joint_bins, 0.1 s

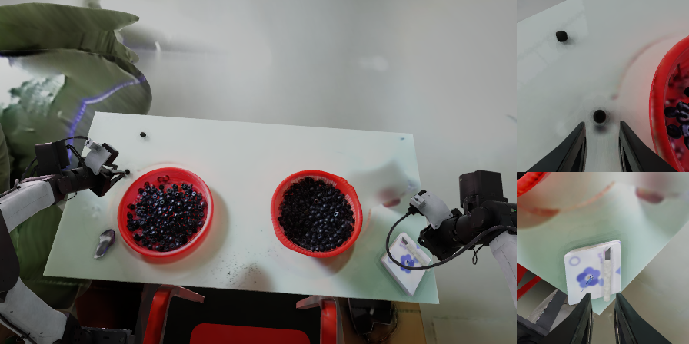R joints -4 84 71 -70 -6 -43, 276 -390 157, 13 10 -99, 63 -77 0, 22. L joints 13 110 60 -8 31 38, 442 406 50, 57 -39 -72, -56 -83 1, 31. Camera 58 -12 909, 43 2 -90, 7 -100 1

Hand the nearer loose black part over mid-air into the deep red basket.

128 128 128 128 128 128 56 128 128 128 128 128 128 82
